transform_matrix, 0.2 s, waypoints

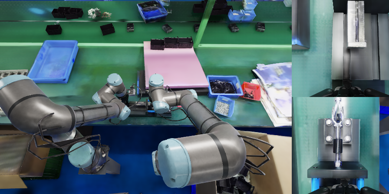R 334 -89 90, -1 1 -100, -100 0 1, 0. L 374 97 42, -1 -13 -99, -100 0 1, 0. Camera -122 -46 1039, 49 1 -87, 1 -100 0
right matrix: -0.001 -1.000 -0.007 0.334 -1.000 0.001 0.011 -0.089 -0.011 0.007 -1.000 0.090; gripper: 0.000
left matrix: 0.003 -1.000 -0.005 0.374 -0.992 -0.003 -0.127 0.097 0.127 0.006 -0.992 0.042; gripper: 0.000

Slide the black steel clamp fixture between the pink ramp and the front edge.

right matrix: 0.002 -1.000 0.002 0.334 -1.000 -0.002 0.003 -0.086 -0.003 -0.002 -1.000 0.088
left matrix: -0.006 -1.000 -0.001 0.374 -0.990 0.006 -0.139 0.100 0.139 0.000 -0.990 0.041
